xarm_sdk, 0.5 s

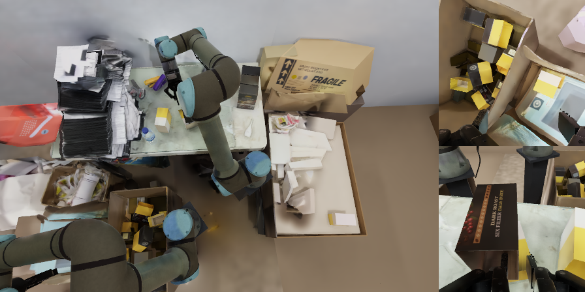R 523 -132 118, -67 23 -71, 38 92 -6, 26. L 152 738 166, 1 -22 -98, 18 96 -21, 87. Camera -110 84 1186, 27 -20 -94, -60 -80 0
right.set_servo_cartesian([523.3, -132.4, 118.1, -175.5, -44.7, 154.4])
right.set_gripper_position(248)
left.set_servo_cartesian([152.5, 738.2, 166.1, -167.9, 3.0, 169.9])
left.set_gripper_position(841)

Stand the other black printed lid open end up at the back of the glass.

right.set_servo_cartesian([519.8, -130.6, 116.7, -175.5, -44.5, 154.4])
right.set_gripper_position(242)
left.set_gripper_position(850)
